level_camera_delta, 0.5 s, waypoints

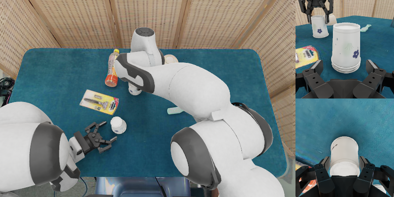R -64 824 410, -17 97 -15, 62 -2 -78, 60. L -180 859 175, 75 31 58, 62 -2 -79, 84. Camera 889, 0 93 37, 100 0 0

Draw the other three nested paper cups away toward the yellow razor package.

R500474501500500500525 L480469479504501497501
